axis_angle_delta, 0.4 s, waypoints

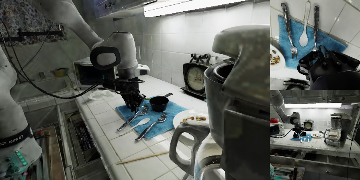R 480 -129 25, 10 3 -99, -34 94 -1, 18. Camera 162 -696 374, 47 81 -36, 85 -52 -7

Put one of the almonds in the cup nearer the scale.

position: 0.1 -0.3 5.7; rotation: -0.32 0.36 -0.87 2.0; gripper: 1.9
